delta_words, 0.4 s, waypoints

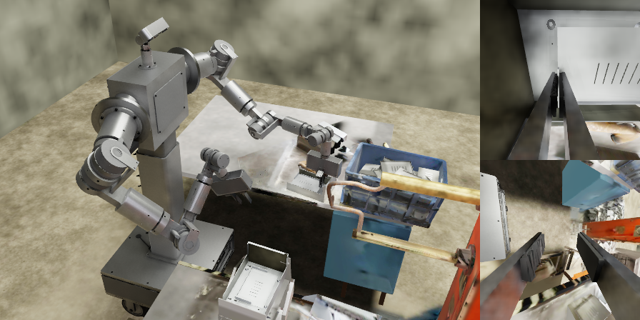R 20 1226 1484, 49 87 11, 85 -44 -30, 40. L 403 1361 1778, 0 100 0, -85 0 53, 2. Camera 1404, 0 56 83, 100 0 0

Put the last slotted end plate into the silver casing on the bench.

R right 0 tipaway 0 close 2 L down 17 away 1 tipaway 0 close 2
